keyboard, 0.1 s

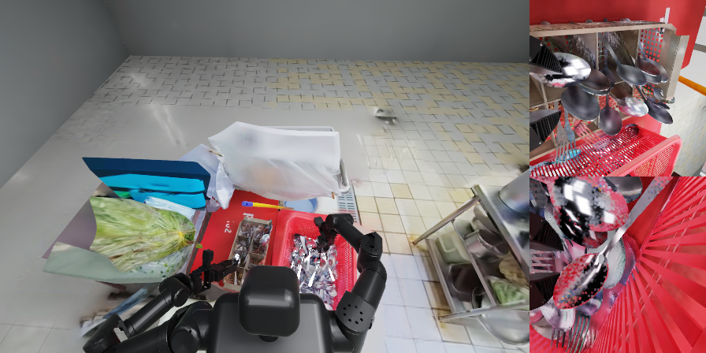R 321 1288 465, 2 100 -10, 97 1 24, 22. L -194 1162 349, 60 62 51, 80 -41 -44, 39. Camera 1337, -2 77 63, 100 2 0

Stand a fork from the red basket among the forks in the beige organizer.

R> a1 r5 s2 x22 L> a7 r5 s5
